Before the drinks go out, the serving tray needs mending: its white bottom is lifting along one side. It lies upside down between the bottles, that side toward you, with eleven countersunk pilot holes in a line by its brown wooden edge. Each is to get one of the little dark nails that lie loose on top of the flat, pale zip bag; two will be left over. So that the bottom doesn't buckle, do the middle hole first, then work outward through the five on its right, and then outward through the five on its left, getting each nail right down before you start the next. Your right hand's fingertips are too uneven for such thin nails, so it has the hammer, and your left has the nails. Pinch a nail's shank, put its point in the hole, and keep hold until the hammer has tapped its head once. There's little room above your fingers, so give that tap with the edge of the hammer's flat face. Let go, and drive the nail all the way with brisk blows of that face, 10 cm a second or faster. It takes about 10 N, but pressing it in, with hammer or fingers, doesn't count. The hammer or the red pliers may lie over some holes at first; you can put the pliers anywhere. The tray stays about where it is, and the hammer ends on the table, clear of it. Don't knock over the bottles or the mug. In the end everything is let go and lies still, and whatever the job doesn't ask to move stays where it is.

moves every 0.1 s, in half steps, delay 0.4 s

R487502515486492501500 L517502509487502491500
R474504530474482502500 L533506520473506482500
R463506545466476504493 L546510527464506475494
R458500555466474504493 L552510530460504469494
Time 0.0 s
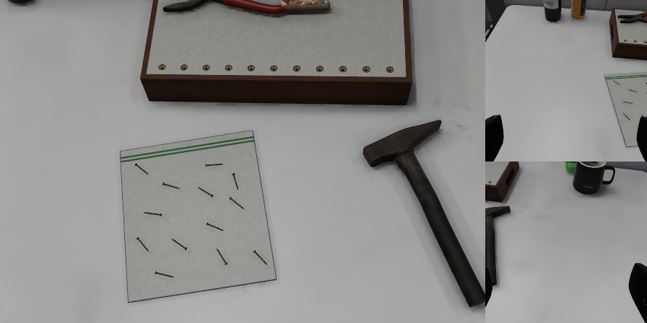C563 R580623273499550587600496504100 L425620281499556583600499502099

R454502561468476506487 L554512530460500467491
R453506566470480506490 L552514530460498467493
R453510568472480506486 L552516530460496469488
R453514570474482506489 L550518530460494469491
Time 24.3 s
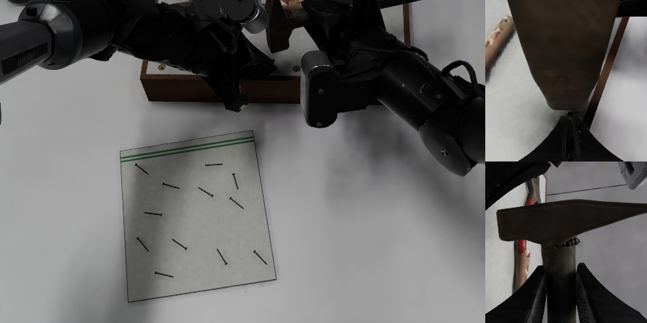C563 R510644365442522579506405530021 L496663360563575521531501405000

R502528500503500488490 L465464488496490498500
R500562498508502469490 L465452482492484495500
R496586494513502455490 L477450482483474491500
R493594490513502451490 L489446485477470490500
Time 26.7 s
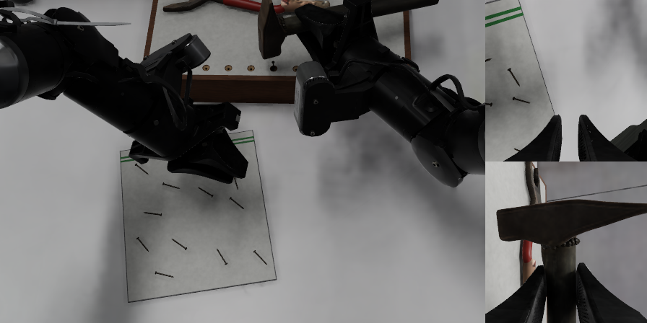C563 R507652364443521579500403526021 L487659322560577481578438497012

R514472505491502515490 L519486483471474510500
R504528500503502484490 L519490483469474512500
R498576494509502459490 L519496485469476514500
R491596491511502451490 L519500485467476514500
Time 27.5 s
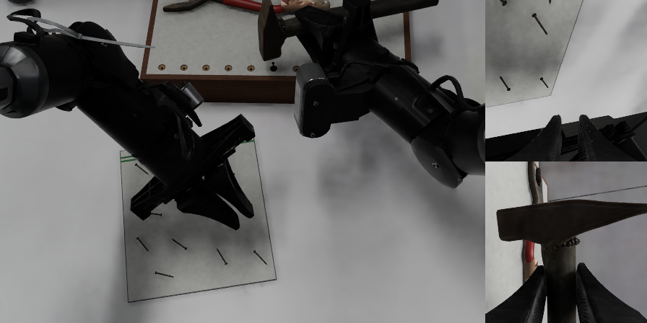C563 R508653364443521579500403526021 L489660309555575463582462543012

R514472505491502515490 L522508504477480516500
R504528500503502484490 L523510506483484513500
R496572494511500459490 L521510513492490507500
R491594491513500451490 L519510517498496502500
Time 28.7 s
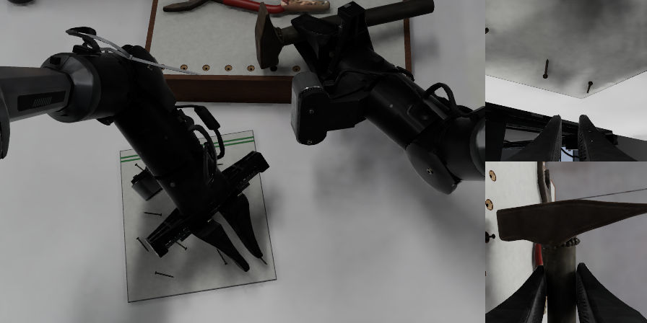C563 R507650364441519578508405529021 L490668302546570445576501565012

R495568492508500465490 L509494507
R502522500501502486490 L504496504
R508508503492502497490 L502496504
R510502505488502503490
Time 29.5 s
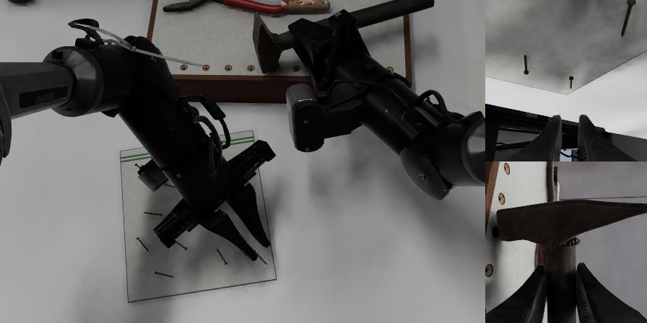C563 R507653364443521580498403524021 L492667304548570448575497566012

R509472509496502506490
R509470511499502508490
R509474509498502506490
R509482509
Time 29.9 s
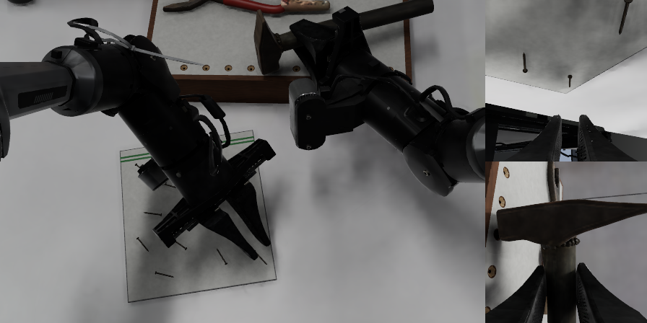C563 R507653364442522578501404528021 L492667305548570448575497566012

R509488507
R507490508
R507490508
R507490508
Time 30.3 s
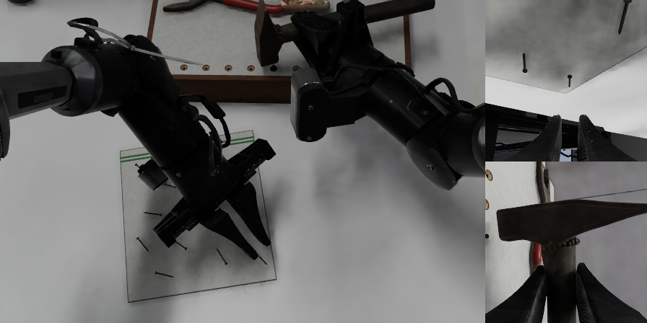C563 R507650364442521578504404529021 L492667305548570448575497566012

R506492506
R504494504
hold
hold
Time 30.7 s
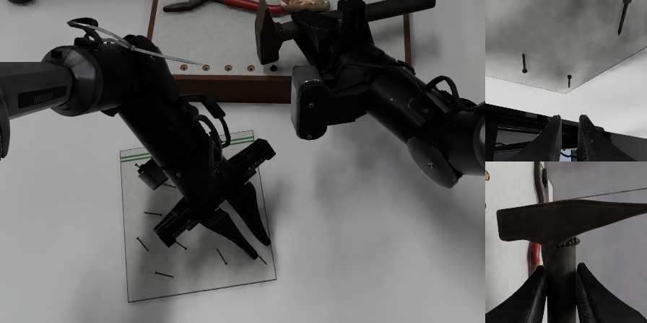C563 R507650365442521578504404529021 L492667305548570448575497566012

hold
hold
R506484498495500516490 L500504498
R512466495490500533490 L500508498498502502500
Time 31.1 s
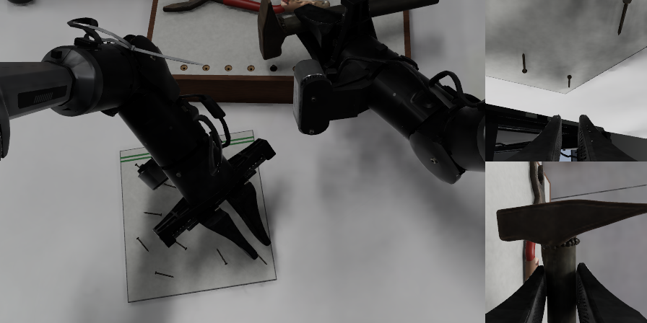C563 R508649365442521579505404529021 L492667305548570448575497566012

R506500494497500512490 L500514498496500502500
R497540492507500485490 L500518498494500502500
R491580487513498461490 L500524498492502503500
R487602481513500453490 L500524498492502503500
R493550486503500482490 L498522496494502502500
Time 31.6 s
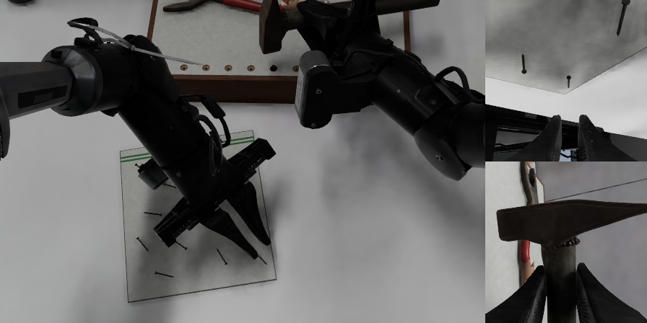C563 R509646366441518579515407532021 L492667305548571448575497566012

R504488496493500515490 L498518496494500502500
R512460497484498533490 L498516496
R516436499481498543490 L498516496
R508482495493500515490 L500512496
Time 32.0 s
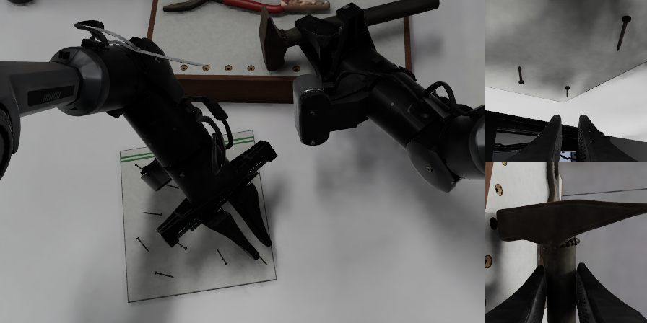C563 R508654365444522580497403524021 L492669305548570447575499566012

R497538492503500484490 L500510498
R489586487509500459490 L500510498
R485606481511500451490 L500510498
R493552488503500482490 L500510498
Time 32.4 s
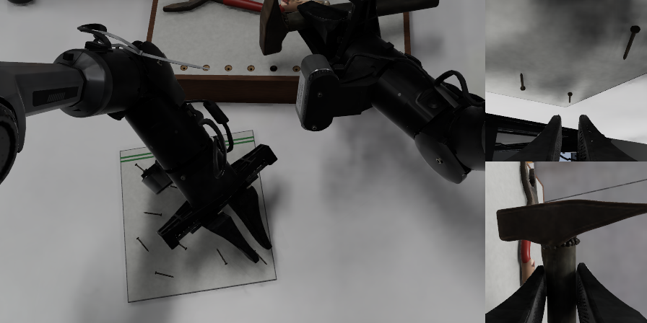C563 R509645366440516579515406531021 L492670305547570446575500566012

R504492496493500513490 L500508498
R510458499484500533490
R516436501481500543490
R508480497493500517490
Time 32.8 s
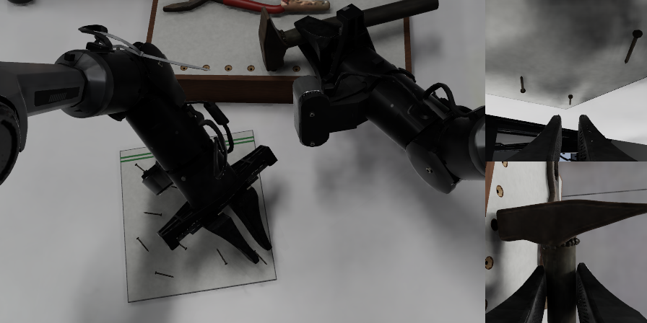C563 R508654365444522580497403524021 L492671305547569446575501566012

R497538492503500486490
R491584487509500461490
R487596483511500455490
R489578483508500465490
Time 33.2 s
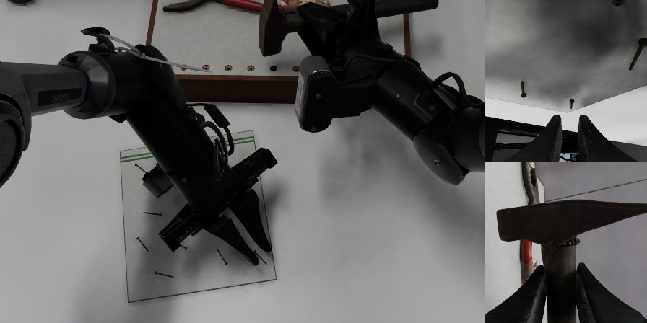C563 R509646366441516579516406531021 L492672305547569445575501566012

R495532490503500486490
R502512496496500498490
R504506498490498505490
R504500498490500507490
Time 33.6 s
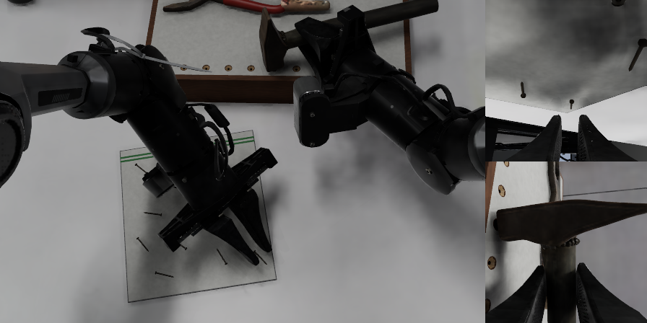C563 R508655365444521580498403524021 L492672305547569445575501566012

R504492500492500507490
R504486502494500506490
R502484502497500508490
R502484502497500508490
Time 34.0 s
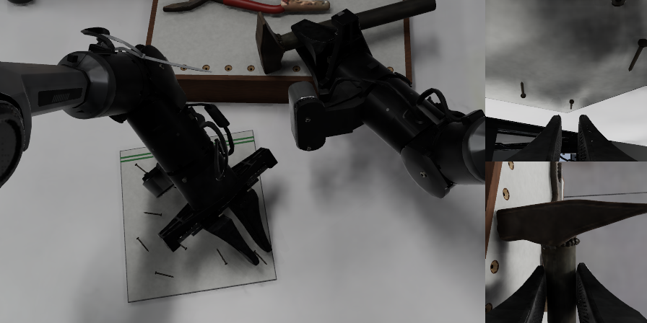C563 R508655365443522579498403526021 L492672305547569445575501566012

R502484502496500506490
R502488502
R500492502
hold
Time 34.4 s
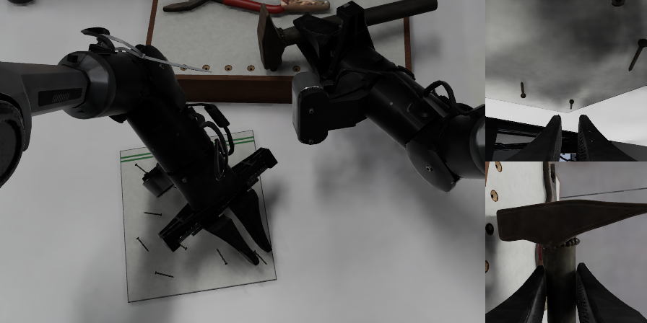C563 R508652365443522579503404528021 L492672305547569445575501566012

hold
hold
hold
L500504500
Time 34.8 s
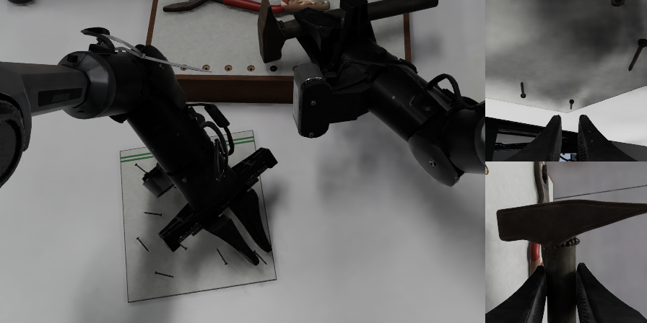C563 R508650365442522579504404529021 L492672305547569445575501566012

L502510500
L502512500
L502510500
L502508500
L502508498
L502510498
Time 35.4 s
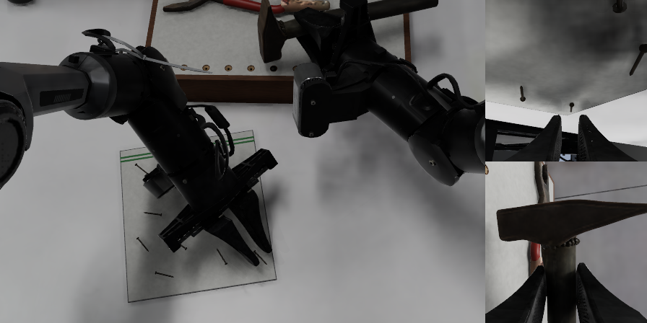C563 R508650365442522579504405529021 L492673305547569445575501566012

L502506498
L500504498
L500504498
L500504498
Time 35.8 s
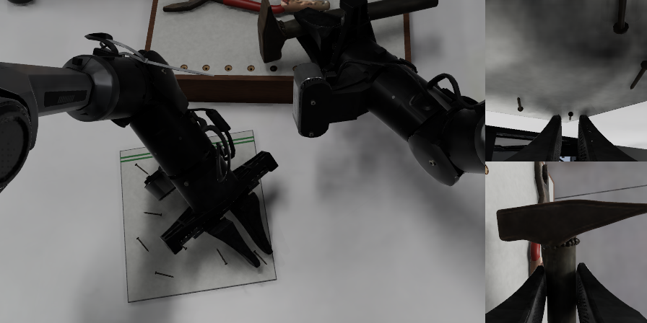C563 R508650365442522579504405529021 L492674305547569446575501566012

L500504498
L500504498
L500504498
L500504498
L500504498
L500504498
L500504498
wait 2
L500504498500502500488
L500504498500502500488
L498504498
L496504498
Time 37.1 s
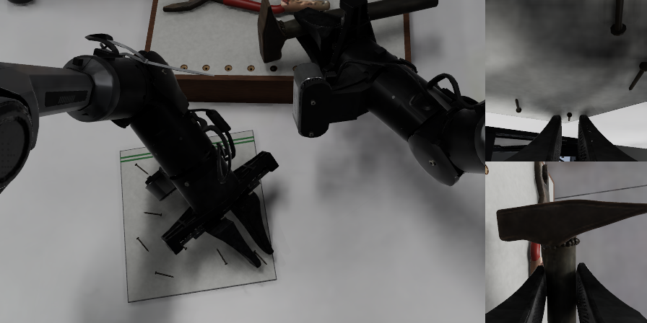C563 R508650365442522579504405529021 L492674305548569446575501566012

L496504498
L496504498
L496504498
L496504498
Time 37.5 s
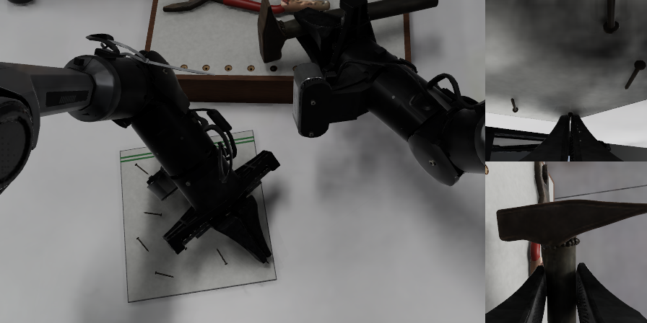C563 R508650365442522579504405529021 L493674305548569446575500566000

L496486498
L496468496
L496470496
L496472496
L498474496
L498476496
L498482496
L498488498
L500494500
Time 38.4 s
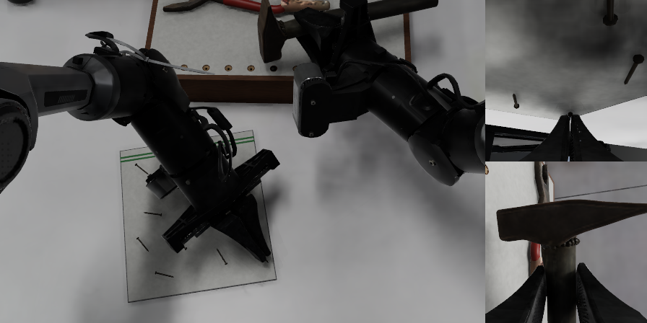C563 R508650365442522579504405529021 L493673305547569446575501566000

hold
hold
hold
R526488502502500500490 L501478510512502495500
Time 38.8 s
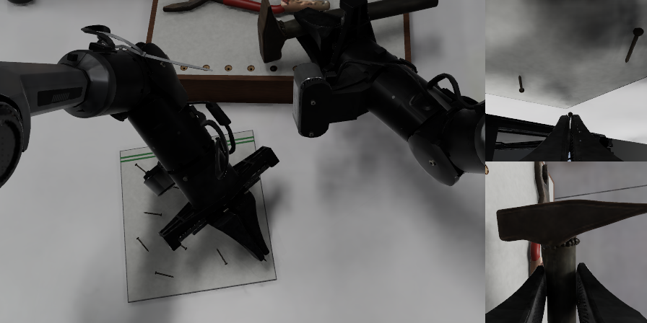C563 R508650365442522579504405529021 L492671305547569445576500566000

R554478502504500498490 L501458518521504488500
R576484503 L500456524533510482500
R586496502502500494490 L498468526536516477500
R558506498 L496480530540518477500
R526508494 L497486538542516477500
R503504492 L499486542544516477500
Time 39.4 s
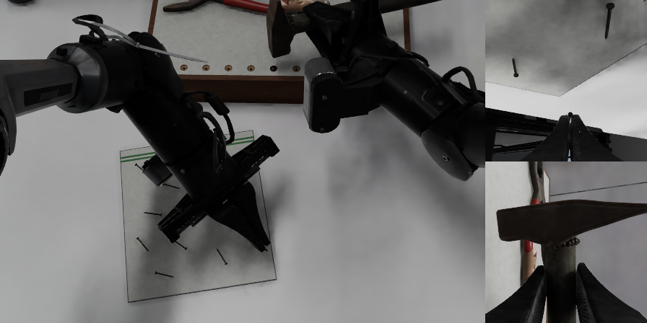C563 R514647366442521579503404528021 L493665307549571450577491563000

R495502490 L501488544544516477500
R495502492 L501488546545518479500
R495502492 L501490548545518481500
R496502494 L502490552547518483500
